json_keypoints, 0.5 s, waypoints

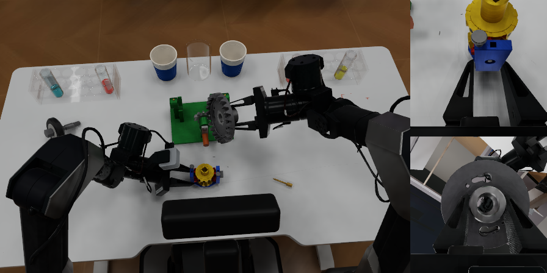R 346 -55 200, 12 94 -33, -79 -11 -60, 36. L 278 47 25, -4 -86 -50, -100 5 0, 28. Camera -31 16 819, 47 -2 -88, -7 -100 -1
{"right": {"points": [331.8, -167.7, 239.7, 368.3, -52.3, 216.5, 324.0, -58.5, 183.1]}, "left": {"points": [283.4, 150.7, 85.5, 254.2, 48.4, 25.0, 302.1, 46.0, 24.9]}}

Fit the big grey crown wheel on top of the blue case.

{"right": {"points": [299.0, -167.3, 237.7, 315.2, -58.2, 189.3, 309.3, -66.7, 172.2]}, "left": {"points": [283.2, 151.1, 85.3, 268.0, 48.1, 24.9, 288.0, 47.1, 24.8]}}
